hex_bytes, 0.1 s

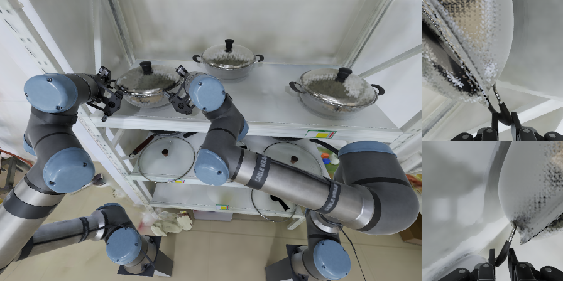R -78 334 606, -23 38 90, -71 -69 11, 17. L -385 333 571, -20 45 87, -59 66 -47, 17. Camera 1239, 0 75 66, 100 0 0

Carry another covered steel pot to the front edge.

8088038038008008009827FF7FC8058077F080799A
